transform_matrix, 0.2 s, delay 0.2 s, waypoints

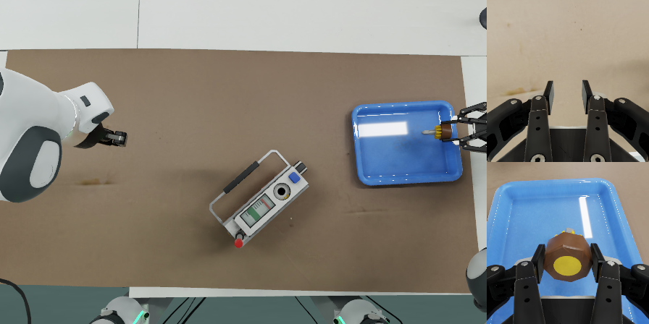R 618 -594 113, 1 80 -61, 100 -1 0, 49. L 561 318 224, 1 0 -100, -15 -99 0, 37. Camera 440 -9 867, 11 1 -99, 1 -100 0
right matrix: 0.007 1.000 0.010 0.618 0.606 -0.012 0.795 -0.594 0.795 0.001 -0.606 0.113; gripper: 0.049
left matrix: 0.988 -0.151 0.006 0.561 -0.151 -0.988 0.001 0.318 0.006 -0.001 -1.000 0.224; gripper: 0.037

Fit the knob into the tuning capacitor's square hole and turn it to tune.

right matrix: 0.013 1.000 0.020 0.618 0.605 -0.024 0.796 -0.593 0.796 0.002 -0.605 0.113; gripper: 0.009
left matrix: 0.988 -0.155 0.000 0.561 -0.155 -0.988 0.000 0.318 0.000 -0.001 -1.000 0.224
